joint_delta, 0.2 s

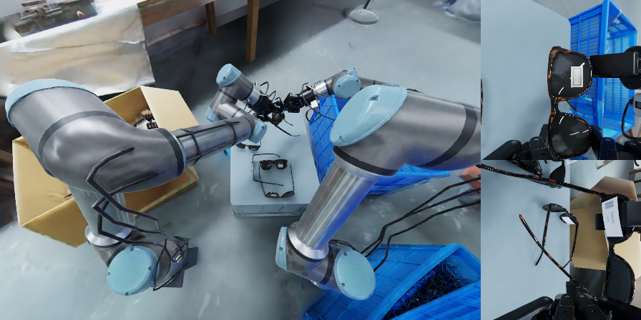R joints 71 -56 84 -89 -40 -36, 663 -181 511, -4 83 -56, -3 56 83, 0. L joints 52 -61 96 -157 -121 130, 575 -154 551, 4 -69 -72, 3 -72 70, 52. Camera 72 6 1129, 45 1 -89, 1 -100 0

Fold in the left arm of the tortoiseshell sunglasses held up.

R500435583479503500499 L500500500500500500460
